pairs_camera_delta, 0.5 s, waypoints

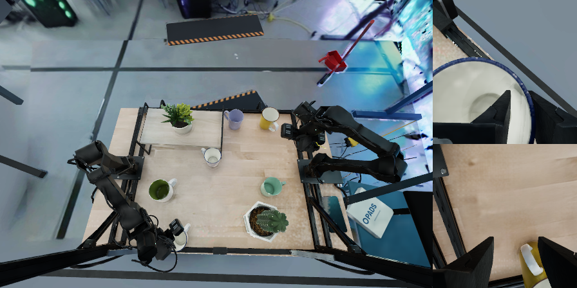R 359 -24 828, -13 28 95, -98 -18 -8, 36. L -180 427 732, 45 71 54, -74 64 -22, 13. Camera 932, 0 -41 -91

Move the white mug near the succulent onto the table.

R: position x=+0 y=+0 z=+0 grip=+1 | L: position x=+4 y=-27 z=-37 rotation rx=+0.0 ry=+0.2 rz=+0.4 grip=-13
